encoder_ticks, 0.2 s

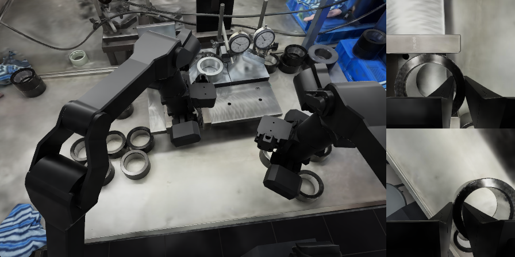R joints -4 73 59 -71 -12 -61, 217 -208 129, 10 21 -97, 85 -53 -3, 9. L joints -32 123 112 -74 12 57, 352 -31 113, -3 -23 -97, -100 -1 3, 10. Camera 9 -8 632, 54 -5 -84, -11 -99 -1
2005,2879,2724,1235,1907,1353,9,1684,3442,3320,1211,2189,2691,10

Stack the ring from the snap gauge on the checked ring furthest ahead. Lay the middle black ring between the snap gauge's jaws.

2005,2879,2724,1235,1907,1353,0,1685,3438,3334,1201,2189,2690,0
